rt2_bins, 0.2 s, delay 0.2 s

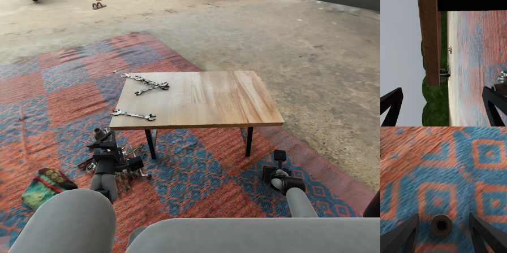R 503 -305 17, 65 -11 -75, -16 -99 1, 55. L 482 323 263, 100 3 0, 0 1 -100, 89. Base. Camera 64 60 775, 69 0 -72, 0 -100 0

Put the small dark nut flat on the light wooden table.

0 129 128 129 128 128 128 255 128 128 128 128 128 128 3 128 128 128
